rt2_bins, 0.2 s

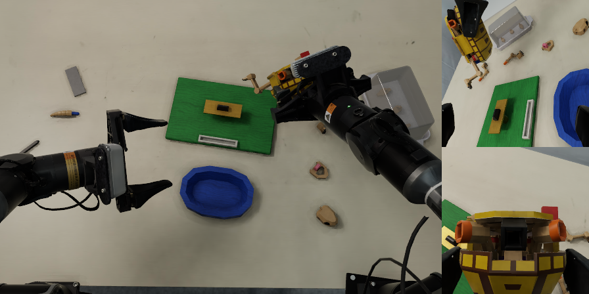R 354 -135 190, 69 29 -66, 37 -93 -2, 84. L 233 100 177, 29 -89 -37, -82 -3 -57, 98. Camera 7 -7 865, 33 1 -94, 0 -100 -1

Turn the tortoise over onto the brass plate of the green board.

0 124 130 124 147 150 108 67 128 128 128 128 128 128 0
